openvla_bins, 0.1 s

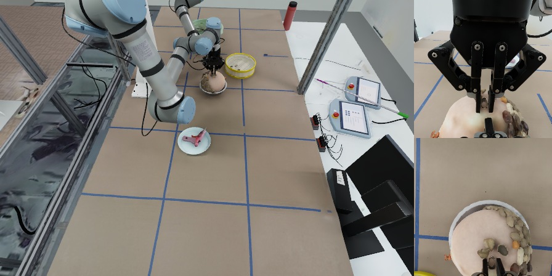R 40 -412 1322, 2 49 87, -100 4 0, 16. L 35 -436 1351, 1 100 -8, -100 1 -1, 0. Camera 995, 0 -58 -82

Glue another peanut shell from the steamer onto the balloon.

128 127 125 128 128 128 71 128 128 128 128 128 128 0
